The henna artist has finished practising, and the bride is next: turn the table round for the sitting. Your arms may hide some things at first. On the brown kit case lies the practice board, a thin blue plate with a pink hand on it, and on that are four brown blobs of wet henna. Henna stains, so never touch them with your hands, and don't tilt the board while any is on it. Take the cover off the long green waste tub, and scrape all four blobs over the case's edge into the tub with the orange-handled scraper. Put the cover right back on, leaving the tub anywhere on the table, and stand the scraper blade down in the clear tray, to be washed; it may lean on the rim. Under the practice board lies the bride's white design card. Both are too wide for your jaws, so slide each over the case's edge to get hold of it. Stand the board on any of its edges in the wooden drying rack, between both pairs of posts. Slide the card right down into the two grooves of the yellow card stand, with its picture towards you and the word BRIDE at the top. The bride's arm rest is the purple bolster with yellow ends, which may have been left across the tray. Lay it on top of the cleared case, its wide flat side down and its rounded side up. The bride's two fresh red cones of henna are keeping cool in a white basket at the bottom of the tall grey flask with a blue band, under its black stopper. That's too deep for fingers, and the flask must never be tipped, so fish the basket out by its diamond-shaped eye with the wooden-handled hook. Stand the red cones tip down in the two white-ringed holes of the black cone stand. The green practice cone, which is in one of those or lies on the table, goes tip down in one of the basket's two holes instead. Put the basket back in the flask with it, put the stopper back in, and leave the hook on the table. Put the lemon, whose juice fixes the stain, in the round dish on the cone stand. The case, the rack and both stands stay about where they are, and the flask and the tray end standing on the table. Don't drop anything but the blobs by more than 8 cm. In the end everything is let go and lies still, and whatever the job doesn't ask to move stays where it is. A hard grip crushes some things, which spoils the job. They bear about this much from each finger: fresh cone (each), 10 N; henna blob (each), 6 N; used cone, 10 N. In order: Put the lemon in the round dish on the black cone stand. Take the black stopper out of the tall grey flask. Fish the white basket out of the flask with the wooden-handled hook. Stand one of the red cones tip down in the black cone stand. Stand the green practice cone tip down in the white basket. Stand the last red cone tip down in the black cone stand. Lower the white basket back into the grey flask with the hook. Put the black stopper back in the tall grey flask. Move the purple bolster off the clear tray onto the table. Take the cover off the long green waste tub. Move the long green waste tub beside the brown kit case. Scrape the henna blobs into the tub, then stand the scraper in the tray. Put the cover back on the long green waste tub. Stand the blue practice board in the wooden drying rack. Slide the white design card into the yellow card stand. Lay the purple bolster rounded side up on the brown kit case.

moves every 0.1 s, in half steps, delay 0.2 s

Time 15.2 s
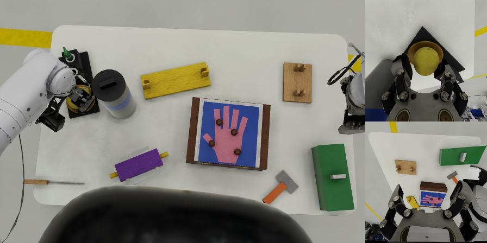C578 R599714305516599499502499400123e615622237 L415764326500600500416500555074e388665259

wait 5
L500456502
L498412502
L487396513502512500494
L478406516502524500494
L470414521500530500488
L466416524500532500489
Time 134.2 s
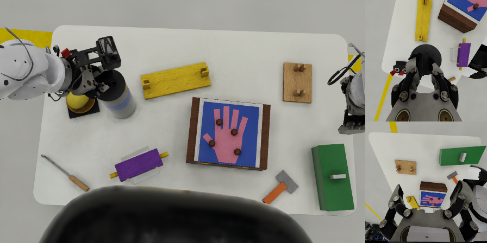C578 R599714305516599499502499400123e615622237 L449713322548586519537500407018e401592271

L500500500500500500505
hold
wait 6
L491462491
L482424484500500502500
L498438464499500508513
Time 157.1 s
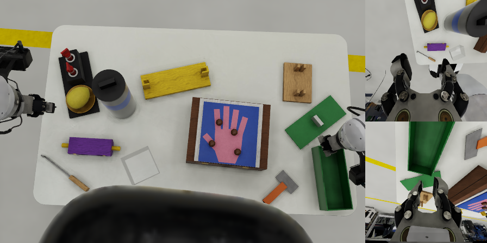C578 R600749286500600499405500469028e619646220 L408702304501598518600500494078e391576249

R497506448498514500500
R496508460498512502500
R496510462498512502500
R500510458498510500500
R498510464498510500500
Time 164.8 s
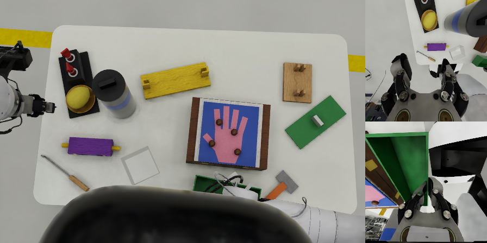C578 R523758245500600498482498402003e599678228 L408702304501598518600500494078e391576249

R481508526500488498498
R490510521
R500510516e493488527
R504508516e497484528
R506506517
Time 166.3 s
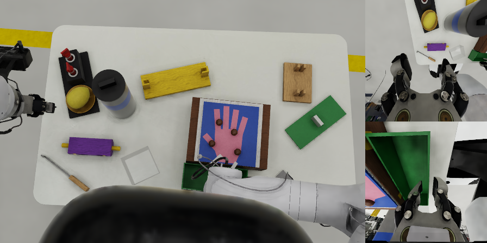C578 R519763255501600499490499401027e593675242 L408702304501598518600500494078e391576249

hold
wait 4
R508464499502496498500
R514428499502494496500
R530440499503482492505
R548466499507474487505
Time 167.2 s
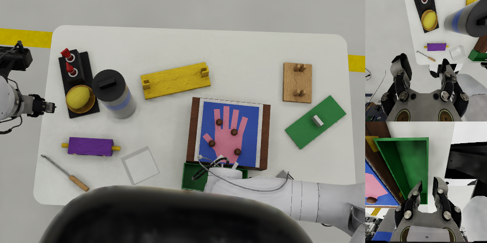C578 R521756253504600498492499400027e594673243 L408702304501598518600500494078e391576249

R561482492508470481506e520458518
R563484489506470481500e518454522
R564484493506468479505
R563486491506470479500
R559492488506470481505
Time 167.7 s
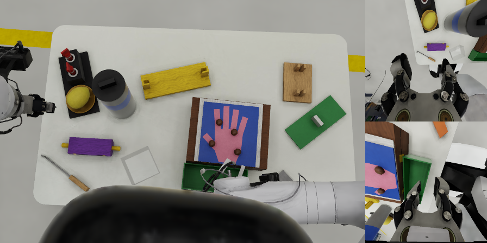C578 R535750253519598507518504402035e599665246 L408702304501598518600500494078e391576249

R559498488506470481500e511468511
R557506488504470481500e504470518
R553510492506468481500
R547518489504470481500
R543520487502476484500
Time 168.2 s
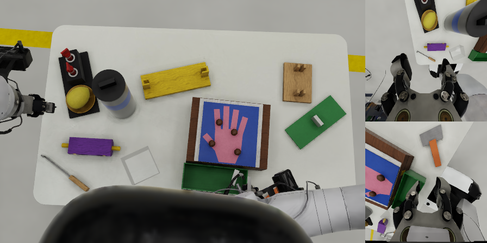C578 R550750251531593521546505411039e601659247 L408702304501598518600500494078e391576249

R534518494503480488500
R526516495503486490500
R518516496501488492500e484496522
R512512499501488494500
R510510499502492496500
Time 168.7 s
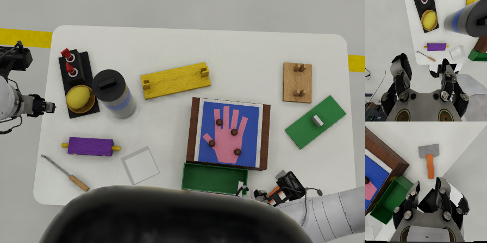C578 R558755249537588528560500420039e600658249 L408702304501598518600500494078e391576249

R512510497502492496500
R512510497502492496500e484496520
R511512493500492496500e478496524
R506508501502492496500
R502504500
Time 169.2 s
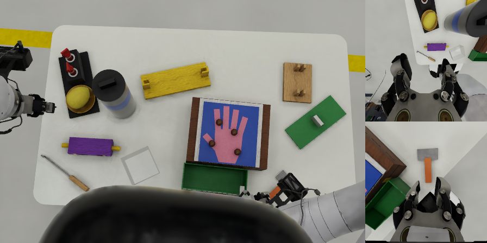C578 R561757249539586532565499424039e597658252 L408702304501598518600500494078e391576249

hold
hold
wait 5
R502520504
R507536505
R508536503
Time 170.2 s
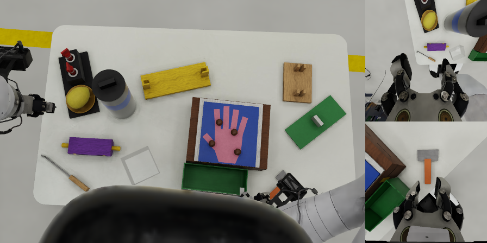C578 R561759249539586533566499425039e595659253 L408702304501598518600500494078e391576249

R506530501
R504524504e483504512
R504520504e484500516
R503514506
R502510504
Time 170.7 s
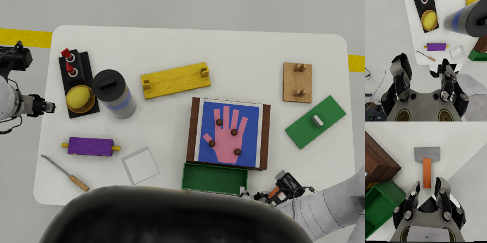C578 R562767250539586533566499425039e593661254 L408702304501598518600500494078e391576249

R502512502
R502514502
R502514502e487500511
R502508502500500500461e487498511
R500502504500500500461
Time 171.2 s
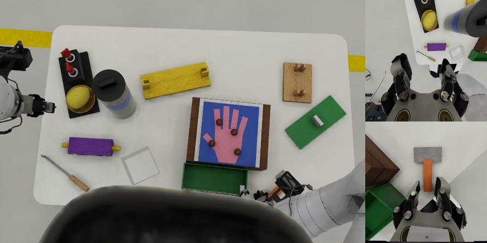C578 R563770250539586533566499425039e591662255 L408702304501598518600500494078e391576249

R500500502500500500475
R500500502500500500479
R500500502500500500479
R500500502500500500479
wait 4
R501460508494498503490
R501420514490494505490
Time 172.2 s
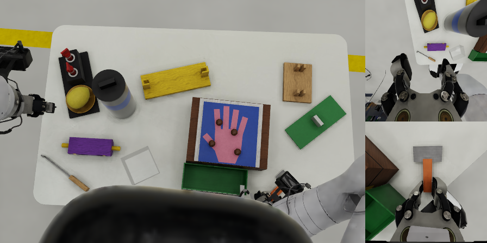C578 R563770250539586533566499425022e592658257 L408702304501598518600500494078e391576249

R502410538485490510490
R505420550477484512490
R509420565479484514490
R509420565477484514490
R509420567479482512490
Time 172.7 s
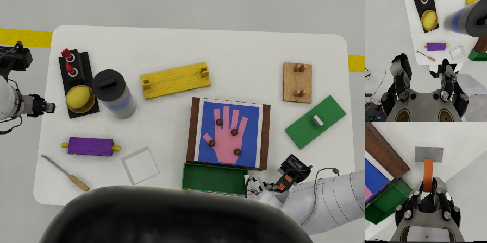C578 R563752258527594520575492435022e600637256 L408702304501598518600500494078e391576249

R509420569479482512490
R505424566479484514490
R505428570479484512490
R497438565479484512490e454418517
R487446564479482512490e433422535
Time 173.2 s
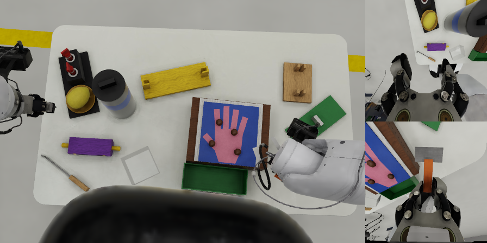C578 R563733271512599498587489452021e602613251 L408702304501598518600500494078e391576249

R480458558477478508490
R472468555477480510490
R453480549477480512490
R444490544477480512490e425512554
R437502537477480512490
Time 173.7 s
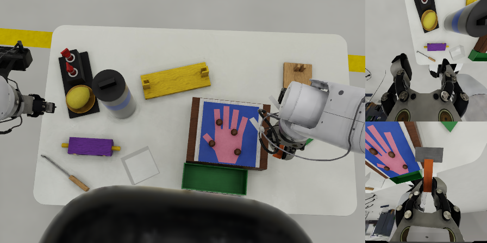C578 R556723283501597476595491469021e588603259 L408702304501598518600500494078e391576249

R443510532481482510490
R448512524485486508490
R457510517488490505490
R465510514490492505490
R471508511490494505490
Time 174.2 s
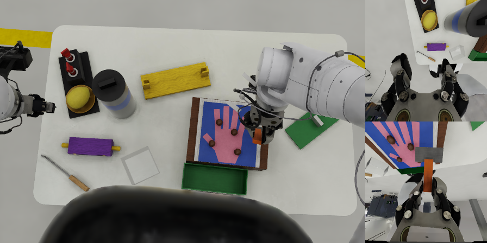C578 R542724290497591460599496483021e574608270 L408702304501598518600500494078e391576249

R477508508492494505490
R481508506496494502490
R482506504496496502490
R482504504496496502490
R484504504496496502490
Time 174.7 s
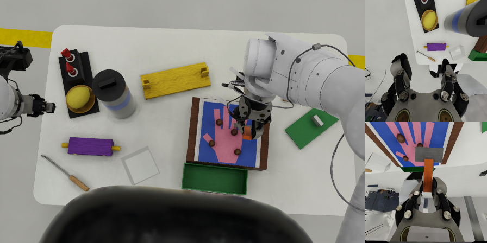C578 R537725292496589454599498488021e568614273 L408702304501598518600500494078e391576249

R484504504494496505490e493520507
R490504503e498516504
R494504501
R496502498
R498502498
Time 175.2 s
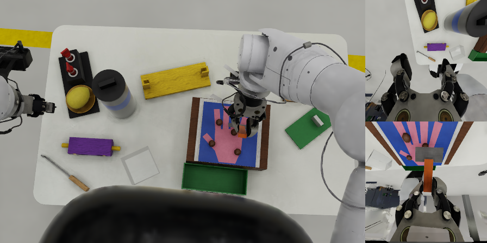C578 R535726293496587451599499490021e566617274 L408702304501598518600500494078e391576249

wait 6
R498510502502498502490
R498518502
R500520502502498502490
R500518504
R500514502502500502490
R498514500
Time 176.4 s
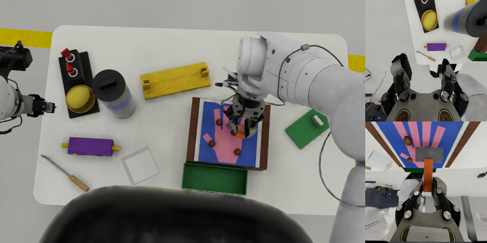C578 R534729293495588452600501491021e566619275 L408702304501598518600500494078e391576249

R500514496
R499512494
R500506498
hold
hold
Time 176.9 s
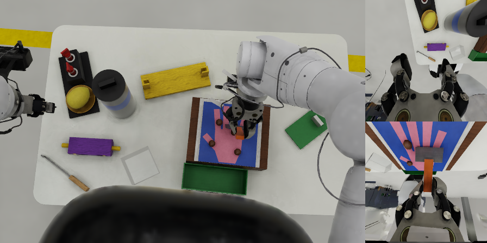C578 R534732293494588453600502492021e567620275 L408702304501598518600500494078e391576249

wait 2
R498500478
R496500458
R494498446
R495496448
R494496446
R492496447
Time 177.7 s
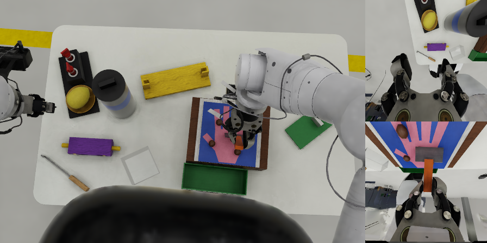C578 R533733284494588453600502492021e570618273 L408702304501598518600500494078e391576249

R492496447
R494496446e533496489
R494496446e533498487
R492496447
R492496445
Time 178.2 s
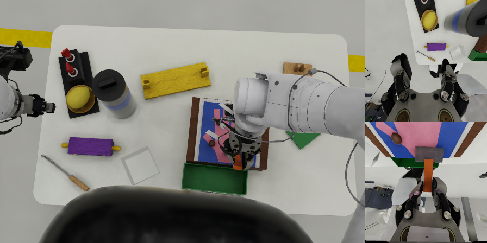C578 R532733271495588454600502491021e576615271 L408702304501598518600500494078e391576249

R495496448
R496476460
R495456474
R488468523
R484486558
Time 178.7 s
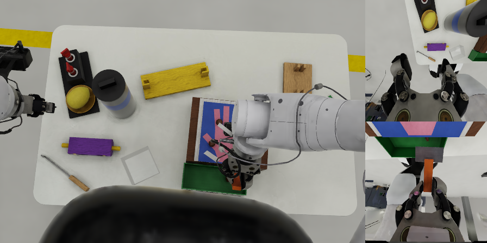C578 R530728259494588453600502491021e579614270 L408702304501598518600500494078e391576249

R484498576
R482500574
R481502572
R481502572
R487502548
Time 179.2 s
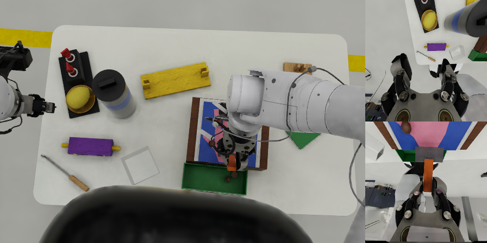C578 R526727276494588453600502491021e573614272 L408702304501598518600500494078e391576249

R487502550
R484500560
R482500574
R489502549e479526508
R493516545e479536508
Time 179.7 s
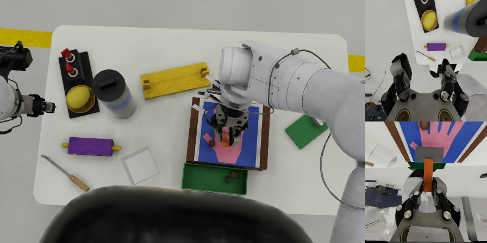C578 R522726291494588453600503491021e564619275 L408702304501598518600500494078e391576249

R490526553
R490522541
R497520512
R500520498
R499514476
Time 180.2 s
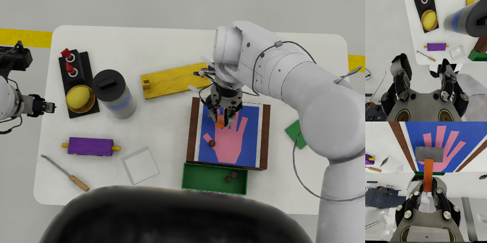C578 R521730300494588453600502491021e558626277 L408702304501598518600500494078e391576249

R497506456
R494498444
R494496446
R494496446
R494496446
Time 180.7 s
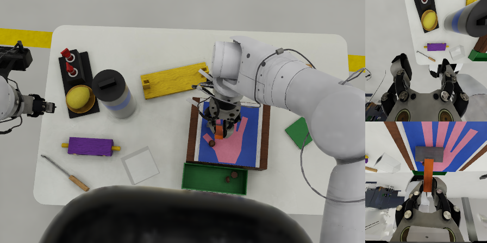C578 R520733291494588453600502491021e562625276 L408702304501598518600500494078e391576249

R494496446
R494494446
R494494446
R494496446
R494496446
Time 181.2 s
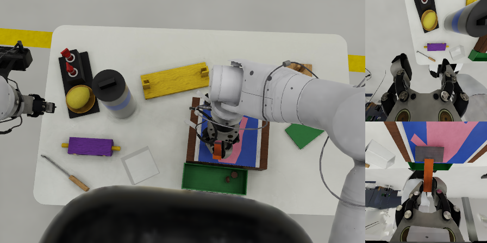C578 R518733277494588453600502491021e568621275 L408702304501598518600500494078e391576249

R494496446
R495496450
R495496456
R496496466
R497476472e497466494
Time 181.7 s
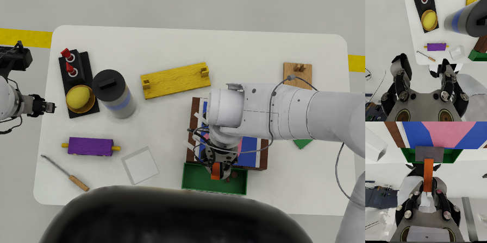C578 R517733265494588453600502491021e572619273 L408702304501598518600500494078e391576249

R497454474e497446490
R503468490
R506490497
R504498500
R504500500
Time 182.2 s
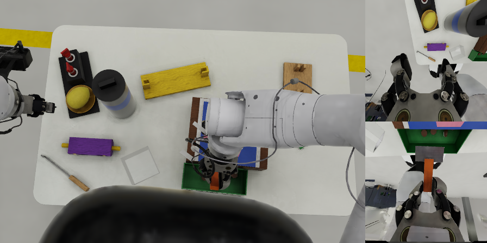C578 R516727260494588453600503492021e571614272 L408702304501598518600500494078e391576249

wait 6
R470500501504490502490
R442500502506480501490
R424498500504476502490
R424502500504476502490e411500515
R424506500506476503490e407498510
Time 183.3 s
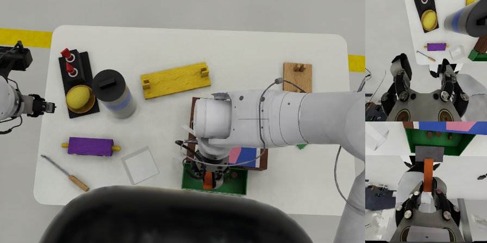C578 R508727261499589455600502502021e563615274 L408702304501598518600500494078e391576249

R428506500504476504490
R428510502504476502490
R424518502506476501490
R425518498504476504490
R427522496502476504490
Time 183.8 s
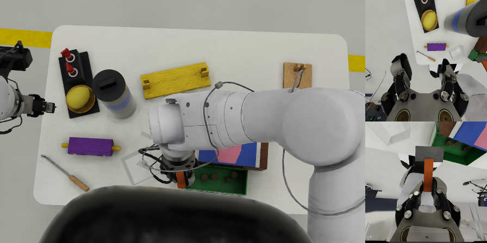C578 R491729262507592461597503523021e543617275 L408702304501598518600500494078e391576249

R433526497504480502490
R443524496504482502490e455542493
R455520497502486502490e471542495
R469508493498494504490
R477510494500494502490
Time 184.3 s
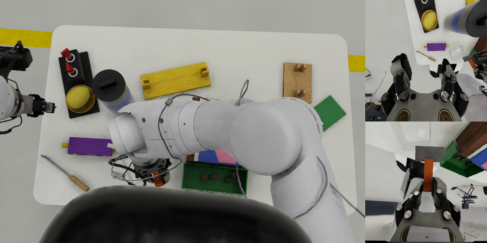C578 R477735263512593466592502539021e529624274 L408702304501598518600500494078e391576249

R478512498500494502490
R477514494500494500490e490532497
R483512496500494500490e496532498
R479508490
R481508496498496502490
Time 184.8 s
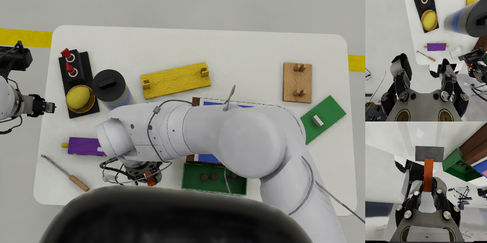C578 R473737262514594467590502544021e525629273 L408702304501598518600500494078e391576249

R484510498
R486510497500496502490e496524496
R490506497e504524500
R491500491
R496500496
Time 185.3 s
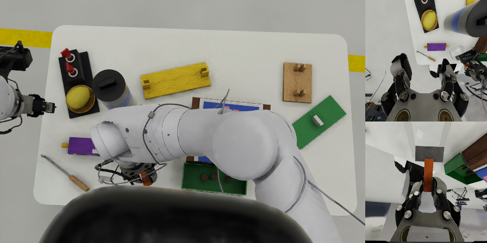C578 R470739262514594468588503547021e524633272 L408702304501598518600500494078e391576249

R496500498
R496500496
R496500496
R498500496
hold
